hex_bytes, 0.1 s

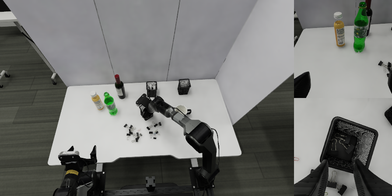R -14 903 471, -23 92 32, 62 -11 77, 33. L -320 771 199, -4 46 88, 100 4 3, 99. Camera 1040, -2 85 53, 100 2 0

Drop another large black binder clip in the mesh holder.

77379B7EF7CA7CB92CAA6800800800800800800000
